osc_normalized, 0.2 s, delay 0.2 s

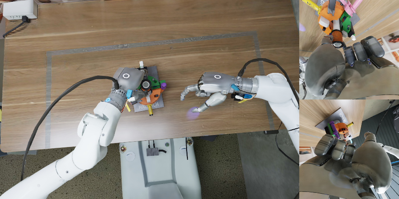R 423 -123 209, -39 62 -68, -80 -59 -7, 45, tips -59 -133 237, -57 -188 236, -27 -142 136, -6 -143 132, 16 -145 128. L 513 29 183, -1 -24 -97, 100 -4 0, 34, tips -50 147 227, -49 192 228, -21 153 128, -1 156 123, 20 157 118. Camera 347 29 888, 16 -2 -99, -11 -99 0

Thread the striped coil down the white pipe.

[0.000, 0.000, 0.000, 0.000, 0.000, 0.000, 0.00, 0.000, 0.000, 0.000, 0.000, 0.000, 0.000, 0.000, 0.000, 0.000, 0.000, 0.000, 0.000, 0.000, 0.000, 0.000, -0.001, 0.003, -0.037, 0.000, 0.000, 0.000, 0.56, 0.000, 0.000, 0.000, 0.000, 0.000, 0.000, 0.000, 0.000, 0.000, 0.000, 0.000, 0.000, 0.000, 0.000, 0.000]
